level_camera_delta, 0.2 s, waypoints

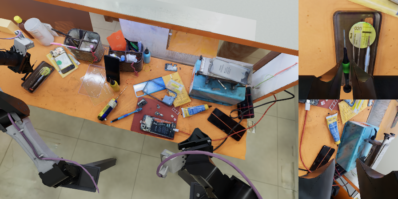R 161 573 42, -20 70 68, -13 -71 69, 36. L -587 714 372, 19 91 38, 84 5 -53, 13. Camera 774, 0 96 29, 100 0 0

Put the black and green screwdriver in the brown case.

R500500500500500500501 L483513499497498502487
